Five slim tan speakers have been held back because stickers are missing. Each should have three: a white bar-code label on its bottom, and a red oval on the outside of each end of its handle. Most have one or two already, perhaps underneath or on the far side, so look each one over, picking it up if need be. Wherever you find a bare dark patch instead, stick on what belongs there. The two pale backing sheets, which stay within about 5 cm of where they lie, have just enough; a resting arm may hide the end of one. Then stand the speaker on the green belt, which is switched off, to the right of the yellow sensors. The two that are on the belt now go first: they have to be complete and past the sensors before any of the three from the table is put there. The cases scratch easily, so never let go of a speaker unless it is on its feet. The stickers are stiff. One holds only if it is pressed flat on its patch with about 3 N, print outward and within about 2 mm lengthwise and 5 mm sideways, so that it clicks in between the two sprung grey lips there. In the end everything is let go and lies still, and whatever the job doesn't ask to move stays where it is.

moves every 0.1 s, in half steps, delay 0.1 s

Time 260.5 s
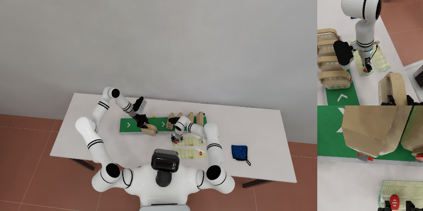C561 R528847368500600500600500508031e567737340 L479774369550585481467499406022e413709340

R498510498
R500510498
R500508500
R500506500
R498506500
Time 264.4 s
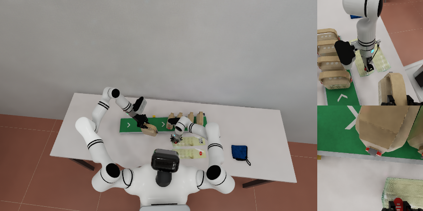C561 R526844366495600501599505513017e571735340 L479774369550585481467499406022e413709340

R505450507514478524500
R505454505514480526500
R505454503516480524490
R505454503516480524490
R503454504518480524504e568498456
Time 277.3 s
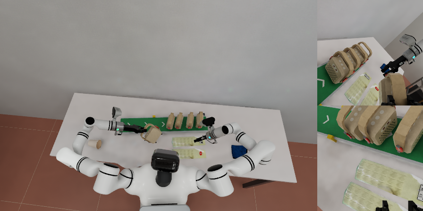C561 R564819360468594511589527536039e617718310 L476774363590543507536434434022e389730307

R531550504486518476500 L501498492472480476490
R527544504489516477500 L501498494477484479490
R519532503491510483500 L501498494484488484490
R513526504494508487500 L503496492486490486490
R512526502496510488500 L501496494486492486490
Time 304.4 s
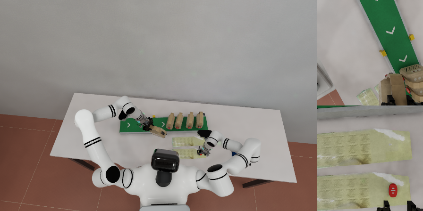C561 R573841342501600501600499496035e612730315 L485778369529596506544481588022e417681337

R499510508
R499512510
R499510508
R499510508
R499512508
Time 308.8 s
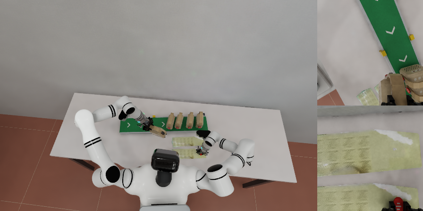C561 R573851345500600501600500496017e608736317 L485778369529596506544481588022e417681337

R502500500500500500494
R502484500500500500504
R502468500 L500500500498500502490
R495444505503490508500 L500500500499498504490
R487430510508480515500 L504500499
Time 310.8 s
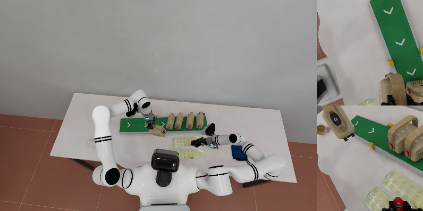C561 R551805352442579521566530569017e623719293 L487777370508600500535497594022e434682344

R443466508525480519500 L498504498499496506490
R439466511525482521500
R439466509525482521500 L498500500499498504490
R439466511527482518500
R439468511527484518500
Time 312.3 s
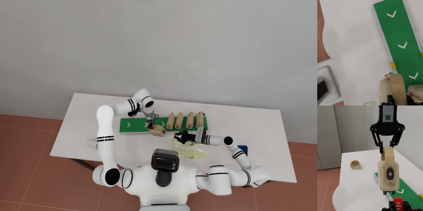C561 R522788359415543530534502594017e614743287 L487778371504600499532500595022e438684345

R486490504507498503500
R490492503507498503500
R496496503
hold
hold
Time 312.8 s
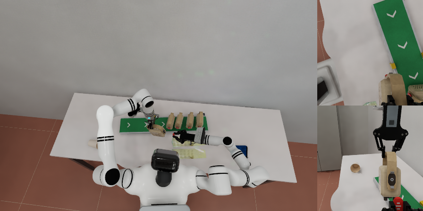C561 R519787359414540530532498595017e613745287 L487778371504600499532500595022e438684345

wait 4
R494496503
R490494503
R488492504
R488494502
R488494504
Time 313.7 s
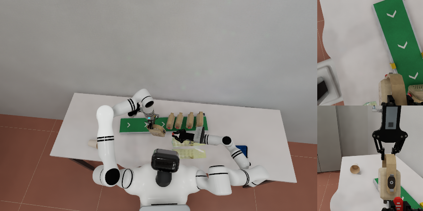C561 R518786360414540530533499595017e613745288 L487778371504600499532500595022e438684345

R490496501
R490494501
R486494502
R488494504
R488496504
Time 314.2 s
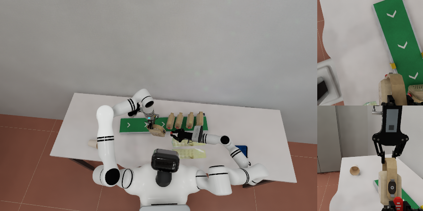C561 R516784361414540530533499595017e613744290 L487778371504600499532500595022e438684345

R488496504
R488494502
R488494502502498502500
R486496502
R488496502
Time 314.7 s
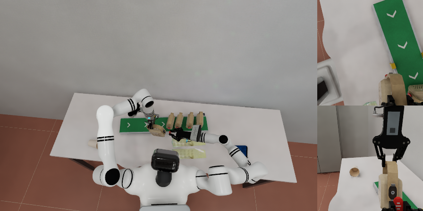C561 R513783362413539530532498595017e613744292 L487778371504600499532500595022e438684345

R486498504
R484498504
R486496502
R486498502
R484500502
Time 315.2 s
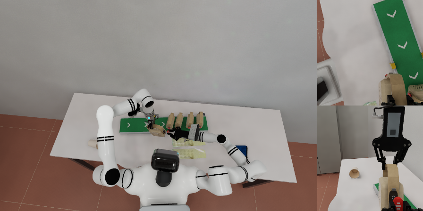C561 R510783363413539530532498595017e612745294 L487778371504600499532500595022e438684345

R488500502
R488500502
R488504502
R488502502
R492504503
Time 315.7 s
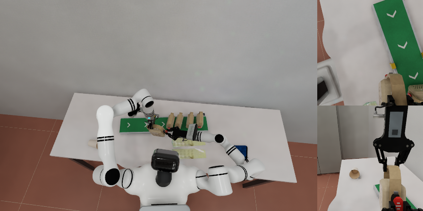C561 R508783363413539530532498595017e611745296 L487778371504600499532500595022e438684345

R492504503
R492504503
R492502503
R494502503
R494502501
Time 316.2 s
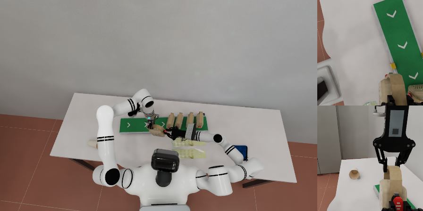C561 R506784364413539530532498595017e611746297 L487778371504600499532500595022e438684345

R494502501
R494502501
R494502501
R494504503
R494504503
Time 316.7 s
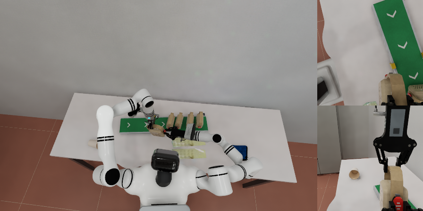C561 R505784364413539530532498595017e610746298 L487778371504600499532500595022e438684345

R494502503
R494502501
R494504501
R494504501
R494502501500500500490
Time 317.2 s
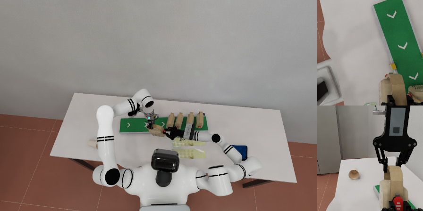C561 R504785365413539530532498595017e610747299 L486778371504600499532500595022e438684345

R494502503
R494502501500500500504
R500500500
R500500500
R500500500500500500490
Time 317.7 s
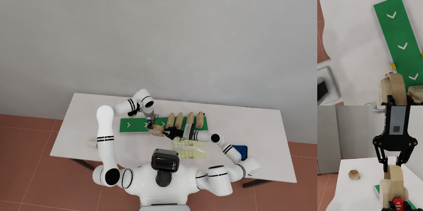C561 R504785365413539530532498595017e609747299 L486778371504600499532500595022e438684345

hold
R500500500500500500504
R498500500500500500514
R498500500500500500511
R500500500500500500507
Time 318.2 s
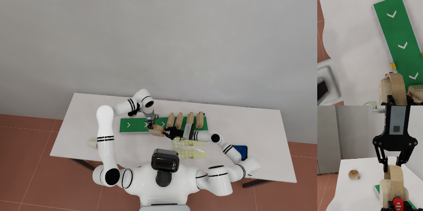C561 R504785365413539530532498595023e609747299 L486778370504600499532500595022e438684345

hold
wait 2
R505496495
R513492494
R537494489
R551498487 L492500499
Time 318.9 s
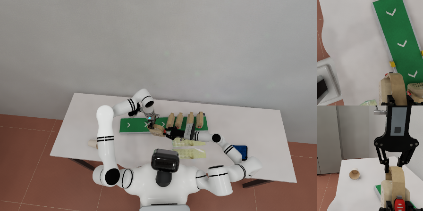C561 R506784364413539530531498595026e610747298 L488778370505600499532499595022e438684345

R543502488 L492500501
R535506491 L494500501
R531510493
R530512496
R524508497
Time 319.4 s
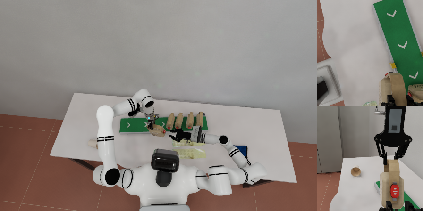C561 R514785361413539530531498595026e612746291 L487778370504600499532500595022e438684345

R520506497
R516506498
R516506500
R518506499
R520506499
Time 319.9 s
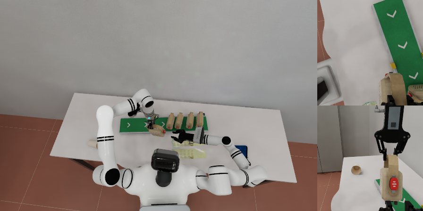C561 R518786359413539530531498595026e613746288 L487778370504600499532500595022e438684345

R514504500
R507502503
R505500503
R505500503
R505500503
R503500504
R502502502
hold
R504502501 L503504504502506500490
R504500501 L505506507504510499490
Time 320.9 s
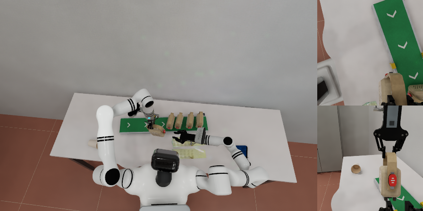C561 R520787359413539530532498595026e613746287 L486778371504600499533499594022e438684345

R506500497501500504500 L508512513506520499490
R507502495501500506500 L511516517508530499490
R511504492501500508500 L515518520510534499490
R513502490501500510500 L517520520510536499490
R517504489502500514500 L517520520510538501490
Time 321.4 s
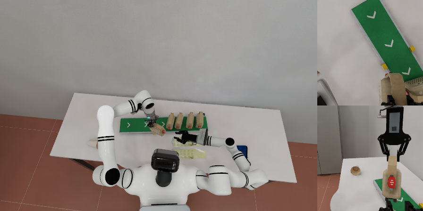C561 R522787358412535531532497595026e612747284 L488781375505600506554493584022e438686345

R519504489502500514500 L515520520510536503490
R520506487502500516500 L517520520510536503490
R520504487502500516500 L515520520510536503490
R522506487500500516500 L513520520510536503490
R522502487503500518500 L513522520511536504490
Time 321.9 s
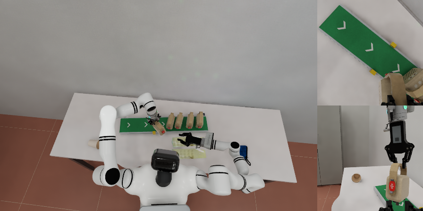C561 R528788356408523531532498595026e608752281 L491785381506599514579487559022e440689346

R521504489502500516500 L515522520511536504490
R517504489502500514500 L517520520511536504490
R513500492504500512500 L515520522511534504490
R511500492504500512500 L515520522511534506490
R507500495501500508500 L513520520511536506490
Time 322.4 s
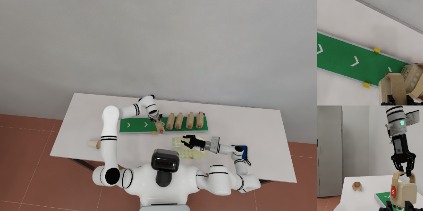C561 R533789353406512532532498595026e605755281 L494790387507597522595487528022e442692347

R505500495501500506500 L515520520511536508490e507528505
R504498497 L515524522511534508490e509532505
L517528522511534508490
L516536526511534508490
L518542530512534510490
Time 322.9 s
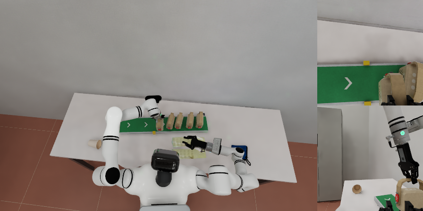C561 R535790352406509532532498595026e604756282 L497795394508595531600494495022e444698348

L517550522505522507490
L518548514502510502490
L514542510500504500490
L509534509500506502490e512542498
L509528507e508538499
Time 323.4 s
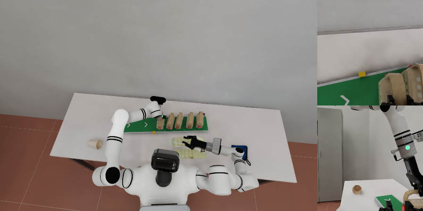C561 R535789352406508532532498595026e603756283 L500805400508594534598499480022e449706348

L504526501
L504520501
L508514503
L508514503
L508516503
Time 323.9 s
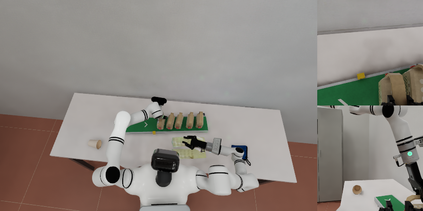C561 R535789352406508532532498595026e603756283 L501810401507594534598500479022e451712348

L506516501
L506514499
L504508499
L504504499
hold
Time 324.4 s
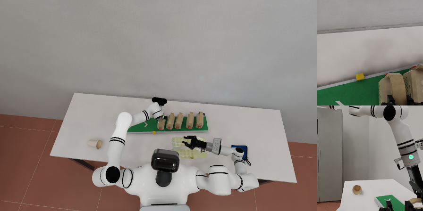C561 R535789352406508532532498595026e603756283 L501812402508594534598500479022e452714348

L504502499
L504502497
L504500497
hold
hold
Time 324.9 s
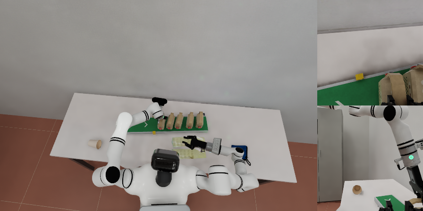C561 R535789352406508532532498595026e603756283 L502812402508594534598499479022e453714348

hold
L502504500
L502508500
L500510500
L498508500
L496508501
L498508500
L496510503
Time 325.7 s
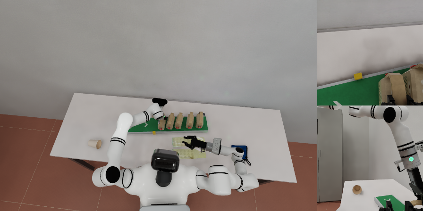C561 R535789352406508532532498595026e603756283 L502814402508594534598499479022e453715347

L500500500
L500500500
hold
hold
hold
